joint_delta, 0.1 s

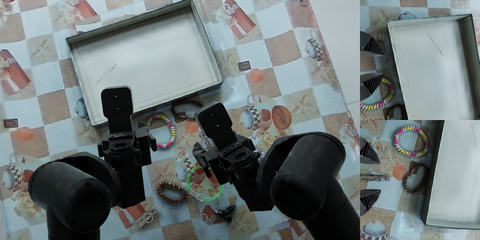R joints 6 -4 21 -123 -37 83 -37, 342 -55 40, 45 13 -88, 29 -96 0, 40. L joints -4 6 -13 -115 57 83 55, 406 96 58, 47 -7 -88, -15 -99 -1, 28. Camera 196 48 1018, 21 -5 -98, -26 -97 0

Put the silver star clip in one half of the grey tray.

R492477513522456469472499 L500500500500500500500499
